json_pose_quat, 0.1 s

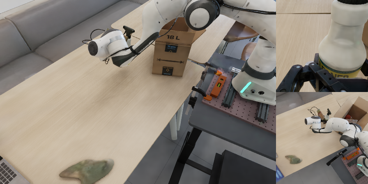R 703 44 140, 0 -82 -57, -100 4 -5, 68. Camera 161 834 848, 33 -57 -75, -86 -51 1
{"arm": {"position": [0.703, 0.044, 0.140], "rotation": [0.318, 0.605, -0.647, 0.337], "gripper": 0.068}}

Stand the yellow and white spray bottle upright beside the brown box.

{"arm": {"position": [0.701, 0.031, 0.146], "rotation": [0.355, 0.632, -0.555, 0.407], "gripper": 0.029}}
